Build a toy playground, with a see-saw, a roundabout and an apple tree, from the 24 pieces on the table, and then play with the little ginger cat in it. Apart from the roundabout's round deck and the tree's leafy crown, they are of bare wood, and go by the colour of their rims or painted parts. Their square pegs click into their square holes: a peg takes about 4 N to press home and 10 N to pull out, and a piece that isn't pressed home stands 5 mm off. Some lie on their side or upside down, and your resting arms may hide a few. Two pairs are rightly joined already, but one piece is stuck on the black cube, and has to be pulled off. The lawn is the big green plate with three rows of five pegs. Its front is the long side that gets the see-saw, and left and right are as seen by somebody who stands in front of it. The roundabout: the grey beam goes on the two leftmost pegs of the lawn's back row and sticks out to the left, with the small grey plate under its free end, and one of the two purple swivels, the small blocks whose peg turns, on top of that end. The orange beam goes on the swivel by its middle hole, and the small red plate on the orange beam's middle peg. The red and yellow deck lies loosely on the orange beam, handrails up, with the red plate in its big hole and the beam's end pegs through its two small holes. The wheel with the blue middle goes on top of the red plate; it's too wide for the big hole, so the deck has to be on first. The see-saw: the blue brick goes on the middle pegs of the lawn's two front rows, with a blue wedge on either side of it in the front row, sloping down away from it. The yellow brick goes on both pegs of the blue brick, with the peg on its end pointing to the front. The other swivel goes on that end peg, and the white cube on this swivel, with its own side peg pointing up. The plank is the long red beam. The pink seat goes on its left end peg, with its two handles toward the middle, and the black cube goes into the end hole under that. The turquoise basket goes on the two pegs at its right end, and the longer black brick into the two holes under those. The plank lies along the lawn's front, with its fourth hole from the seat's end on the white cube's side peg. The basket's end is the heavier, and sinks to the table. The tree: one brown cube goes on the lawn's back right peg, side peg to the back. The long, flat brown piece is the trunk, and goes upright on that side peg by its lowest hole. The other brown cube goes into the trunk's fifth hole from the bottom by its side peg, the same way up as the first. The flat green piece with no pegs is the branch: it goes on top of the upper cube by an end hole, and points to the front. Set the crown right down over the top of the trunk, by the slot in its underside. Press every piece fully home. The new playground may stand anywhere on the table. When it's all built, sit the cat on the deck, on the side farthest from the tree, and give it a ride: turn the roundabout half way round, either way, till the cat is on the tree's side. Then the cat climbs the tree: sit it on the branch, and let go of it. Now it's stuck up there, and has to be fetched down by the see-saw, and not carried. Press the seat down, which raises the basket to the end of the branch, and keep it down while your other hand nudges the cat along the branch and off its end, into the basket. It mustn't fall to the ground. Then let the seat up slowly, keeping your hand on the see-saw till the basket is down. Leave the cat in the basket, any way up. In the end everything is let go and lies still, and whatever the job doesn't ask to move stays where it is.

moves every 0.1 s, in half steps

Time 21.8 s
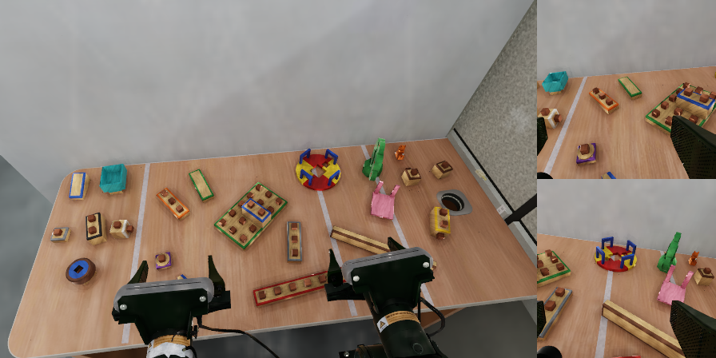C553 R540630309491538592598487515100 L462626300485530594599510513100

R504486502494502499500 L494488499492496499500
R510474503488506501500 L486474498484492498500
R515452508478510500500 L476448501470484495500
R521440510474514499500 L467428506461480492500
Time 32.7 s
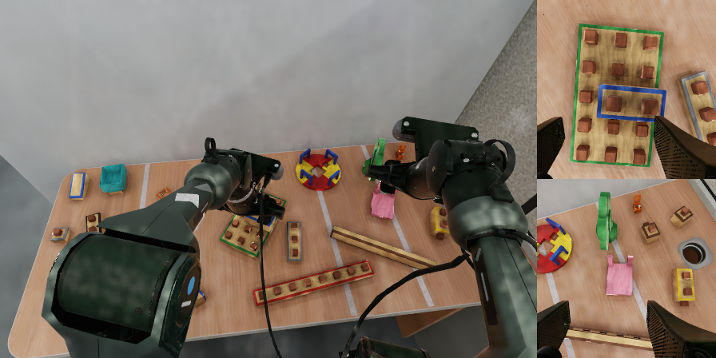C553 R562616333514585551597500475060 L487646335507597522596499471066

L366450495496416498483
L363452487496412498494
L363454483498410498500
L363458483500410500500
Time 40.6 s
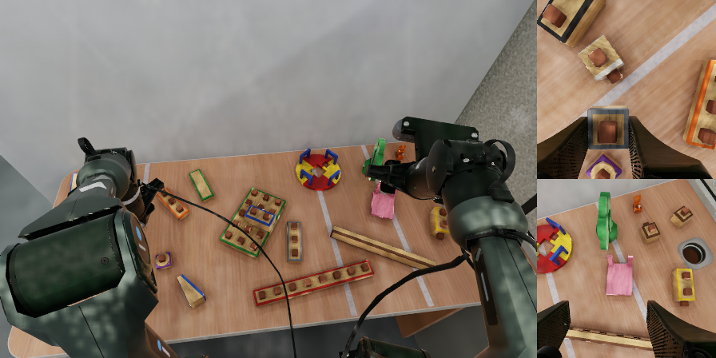C553 R562616333514585551597499475060 L430650327482598505555506583031

L538554520517524506490
L511540531519512506490
L498530538517506508490
L492510539515502506490
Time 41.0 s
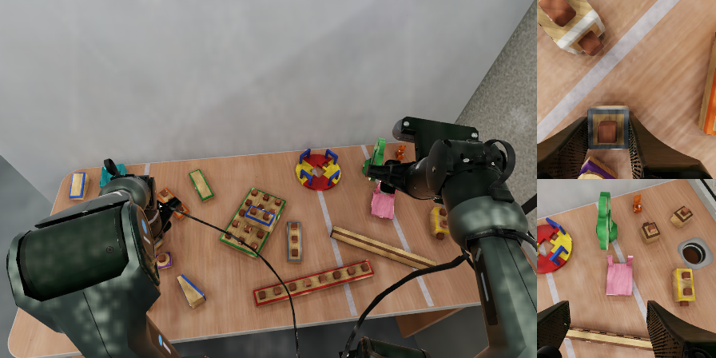C553 R562616333514585551597499475060 L434661326482598508560504580031

L492498537515502506490
L492496535513504505490
L492496533513504505490
L492498533514504504490
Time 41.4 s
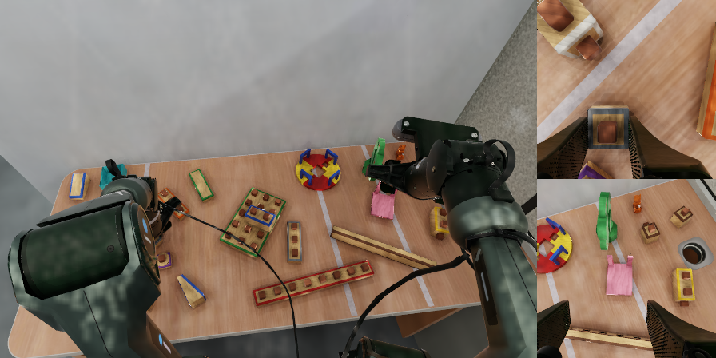C553 R562616333514585551597499475060 L434661326481598510560504580031

L495500532512502503490
L495500532512502503490
L495500532512502503490
L495500530512504503490
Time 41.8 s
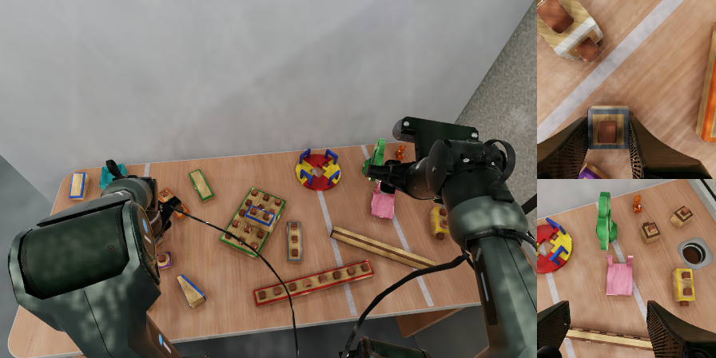C553 R562616333514585551597499475060 L434661327480598510560504580031

L495500530510504503490
L495500530510504503490
L495500530510504503490
L495500530510504503490
L495500528510502501490
L497500528510502501490
L497500528510502501490
L495500528510504503490
L495498528510504503490
L495498528510502503490
R515500496500506500500 L498500520506502501490
R529500493500512500500 L499500510504502500490
R554498482500522500500 L499500508
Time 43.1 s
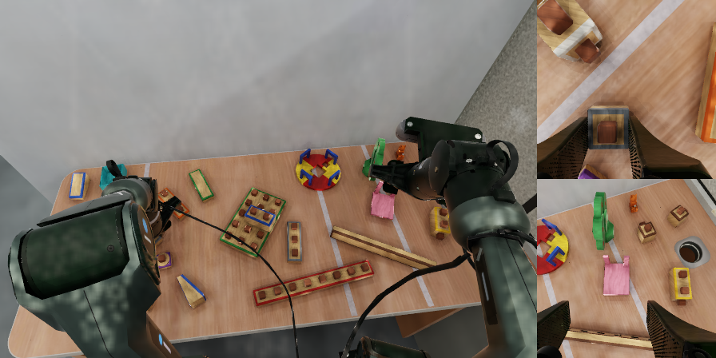C553 R565616333515585551596500472060 L434661327480597511560503580031

R575498474500530500500 L499500506502502500490
R571498474500530500500 L499500506502502500520
R559498476500524500500 L499500508502502500520
R538498482500516500500 L504484504502502500517
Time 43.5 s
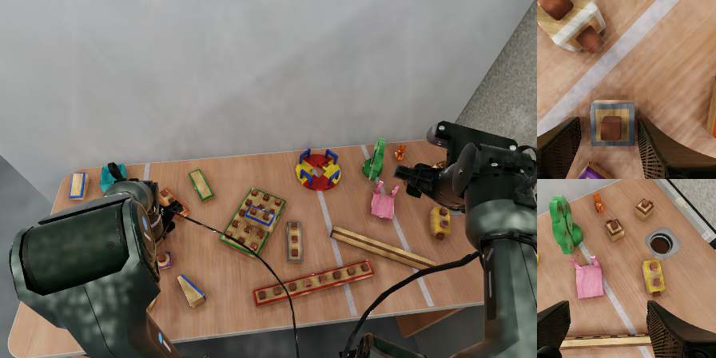C553 R575616329523585548591500458060 L434663325481598509560505580046

R528498487500512500500 L502456514506500503500
R515498494500506500500 L513428513506502503500
R508498497 L520402518508504503500
R504498498 L559400553510522501500
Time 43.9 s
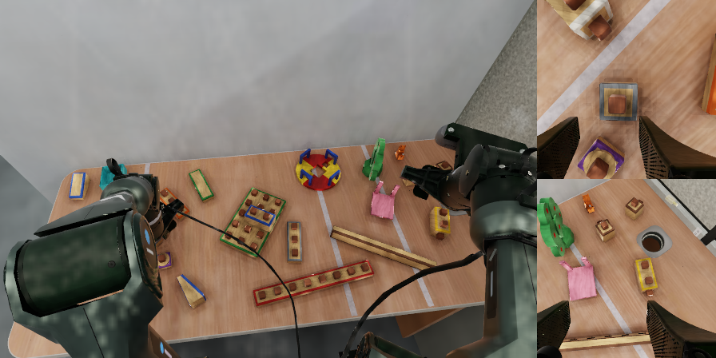C553 R577616328524585547589500455060 L437656323482598505561508579048

L594410583510538497500
R504498498 L623424592511548495500
L637430589511552493500
L645436574507552493500
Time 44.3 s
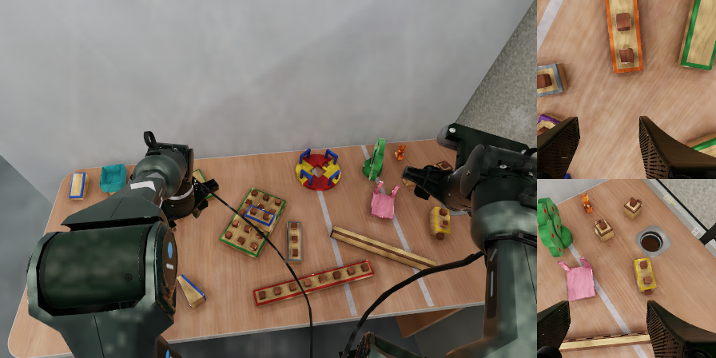C553 R578616327524585547589500454060 L456648333487599508579506560048

L650440561505552492500
L654442543503552492500
L658442531503552490500
L661446520503552490500
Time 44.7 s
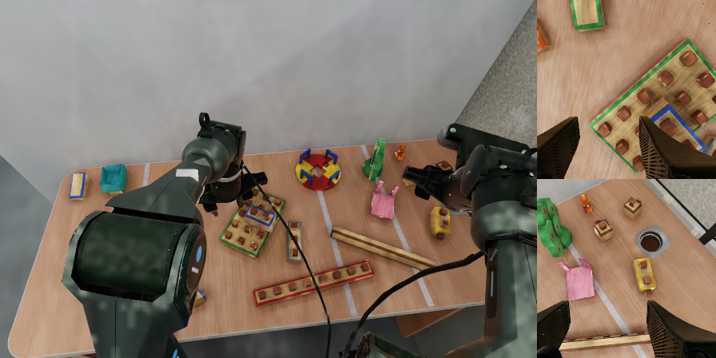C553 R578616327524585547589500454060 L478644337492599507592505538048

L662452512501552488500
L661472499497550490500
L658490491493550491500
L628518490493540493500
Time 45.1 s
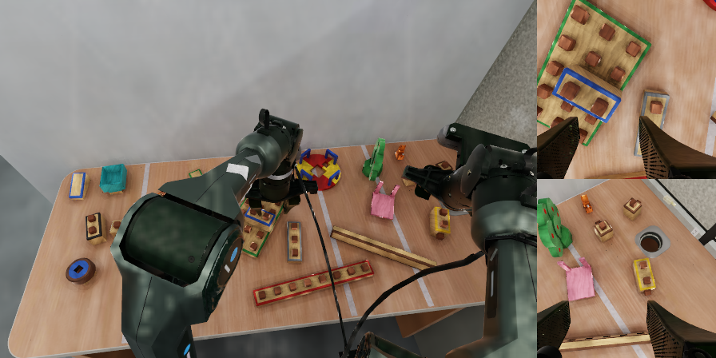C553 R578616327524585547589499454060 L505644334497600500600503507048

L599538493495530493500
L560540505503516494500
L536534516509508493500
L525516525513504491500
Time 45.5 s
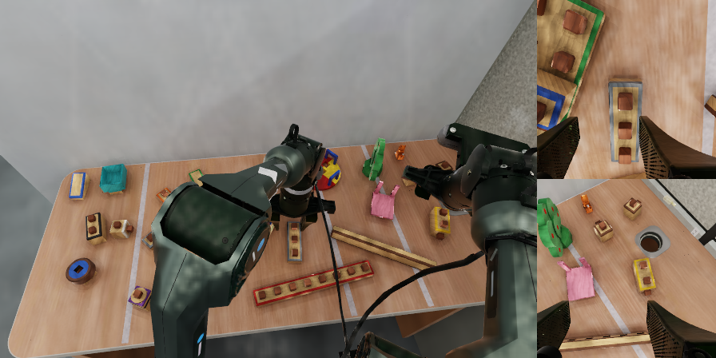C553 R578616327524585547589499454060 L512654330496600493600504498048

L521502524513502491500
L521488524513502493500
L519482524511502493500
L520478522511502493500
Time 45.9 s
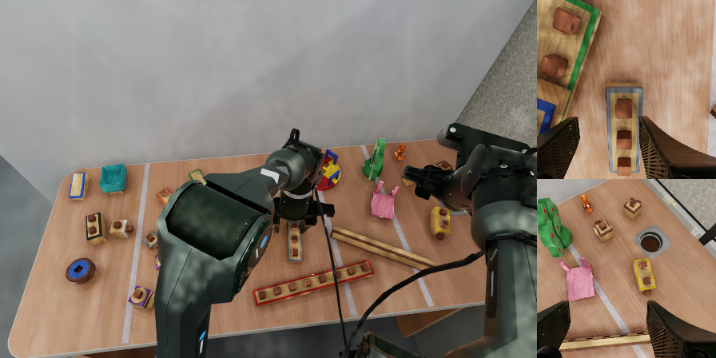C553 R578616327524585547589499454060 L512657330496600493600504497048

L519476524511502493500
L519474524513502491500
L519474524513502491500
L518476522511502493500
L514480518509500495500
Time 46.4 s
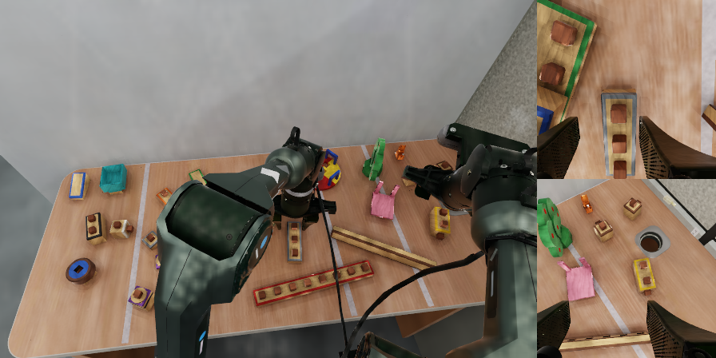C553 R578616327524585547589499454060 L513655333498600496600502497048

L509486511506500497500
L504492504
L502498500
hold
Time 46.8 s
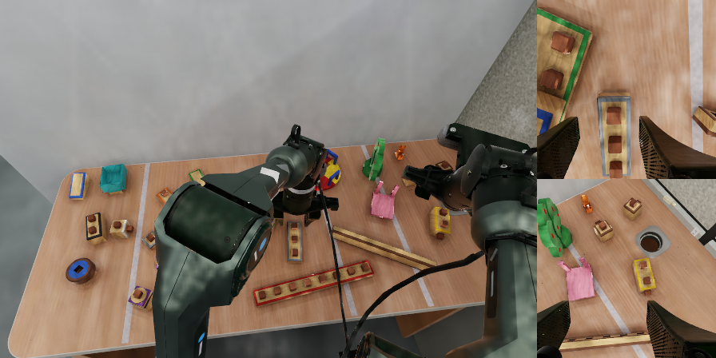C553 R578616327524585547589499454060 L514654334499600499600501496048

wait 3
L500510500
L504520500
L502532498
L500544496
L497548494
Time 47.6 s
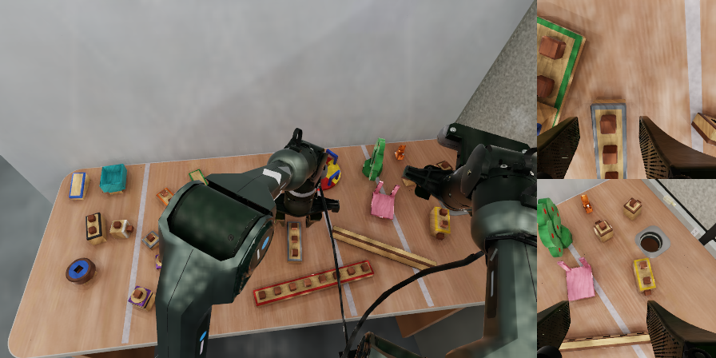C553 R578616327524585547589499454060 L515657334500600500600500496048

L496546496
L496536496
L496526496
L497518494496498502460
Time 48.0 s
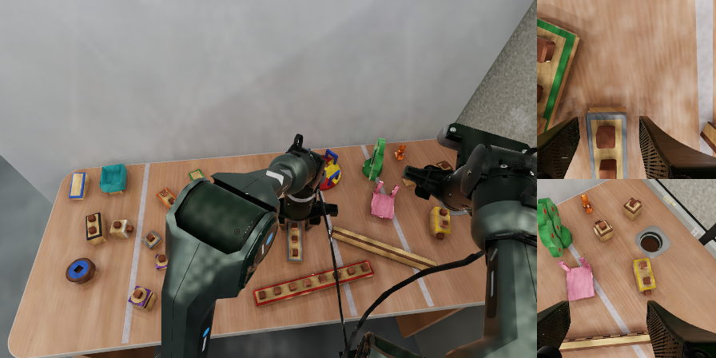C553 R578616327524585547589499454060 L515661334500600500600500496042

L497516494496498502460
L497514494496498502465
L497514494496498502471
L497514494496498502471
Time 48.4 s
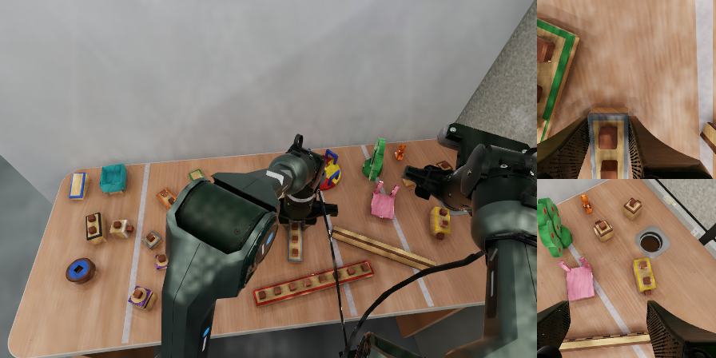C553 R578616327524585547589499454060 L515661334500600500600500496031

L497514494496498502471
L497514494
L496512496
L496512496
L496512496
L496512496
L496512496
L496512496
L496512496
L496512496
L496512496
L496512496
L496496496
L496478496
L496448498498500500490
L498416500
L476376517513508495490
L452350533523514490490
